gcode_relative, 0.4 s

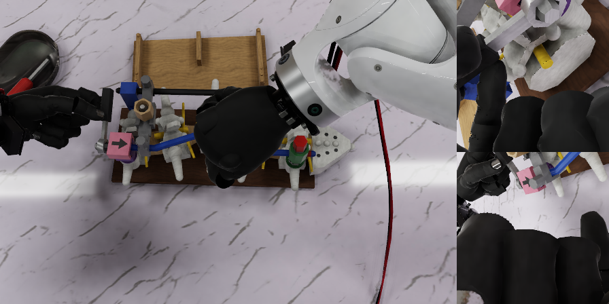R 358 8 190, 22 8 -97, 38 -93 1, 29, tips -18 -121 209, -9 -157 201, -24 -125 103, -9 -127 94, 10 -120 89. L 439 198 113, 5 -100 8, 31 -6 -95, 12, tips 3 150 191, 4 160 183, -15 136 94, 0 135 82, 16 127 79. Camera 151 -2 700, 35 2 -93, 0 -100 -2

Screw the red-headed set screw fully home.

T1 G91 G1 X6.7 Y-65.1 Z-11.2 A-2.9 B8.9 C3.9 S28.5
T2 G91 G1 X-4.3 Y0.1 Z10.3 A0.2 B-12.5 C-1.2 S0.0
